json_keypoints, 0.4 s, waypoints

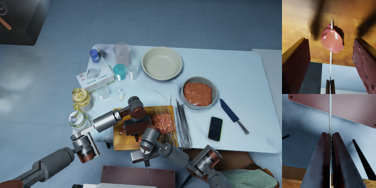R 269 -42 40, 0 0 -100, -31 95 0, 2. L 386 -4 55, -37 -12 -92, 31 -95 0, 39. Camera 42 -32 1258, 47 3 -88, 6 -100 0
{"right": {"points": [269.0, -42.4, 160.4, 272.0, -52.8, 40.4, 265.3, -32.0, 40.4]}, "left": {"points": [429.6, 10.1, 165.7, 394.9, -31.9, 54.8, 376.4, 23.9, 55.0]}}

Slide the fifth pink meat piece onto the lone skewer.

{"right": {"points": [268.9, -42.4, 160.4, 271.7, -51.9, 40.4, 265.6, -32.9, 40.4]}, "left": {"points": [516.1, 102.2, 191.6, 469.5, 72.5, 81.0, 470.0, 131.6, 80.7]}}
